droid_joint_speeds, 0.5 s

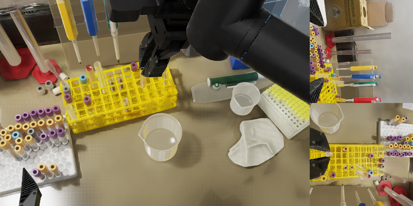R joints -68 -20 64 -75 8 40 81, 549 -39 163, -3 34 -94, 100 10 0, 11. L joints 45 11 9 -149 10 22 -3, 385 234 219, 97 -12 -23, -14 -99 -4, 95. Camera 165 6 833, 41 -7 -91, -16 -99 0

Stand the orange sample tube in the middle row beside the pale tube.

[-0.03, 0.02, -0.01, 0.36, -0.02, -0.33, -0.03, 0.95, 0.00, 0.00, 0.00, 0.00, 0.00, 0.00, 0.00, 0.00]
